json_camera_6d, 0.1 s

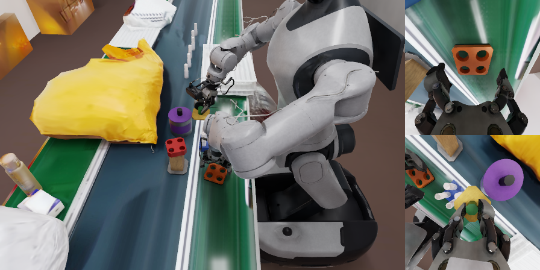R -8 -113 1152, -38 82 43, -63 -57 53, 26. L 60 142 1072, 0 69 72, 93 27 -26, 106. Camera 919, 0 -69 -73
{"right": {"position": [-0.008, -0.113, 1.152], "rotation": [-0.681, 0.067, -0.730, -0.628, -0.567, 0.534], "gripper": 0.026}, "left": {"position": [0.060, 0.142, 1.072], "rotation": [0.372, -0.670, 0.643, 0.928, 0.269, -0.256], "gripper": 0.106}}

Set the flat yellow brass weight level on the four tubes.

{"right": {"position": [0.009, -0.079, 1.138], "rotation": [-0.675, 0.067, -0.735, -0.638, -0.554, 0.536], "gripper": 0.000}, "left": {"position": [0.060, 0.142, 1.072], "rotation": [0.372, -0.670, 0.643, 0.928, 0.269, -0.257], "gripper": 0.107}}
